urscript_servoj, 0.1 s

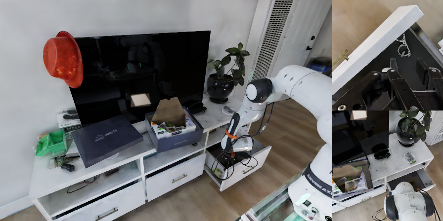R joints -17 82 -3 -98 7 183 19, 453 -189 284, 1 -3 -100, 68 74 -2, 33. Camera -40 615 1229, 74 -40 -53, -47 -88 1
servoj([-0.3033, 1.4378, -0.0448, -1.7055, 0.1228, 3.1998, 0.3249])
rq_move(158)

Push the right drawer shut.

servoj([-0.2804, 1.3482, -0.0615, -1.9074, 0.0332, 3.2765, 0.2115])
rq_move(199)
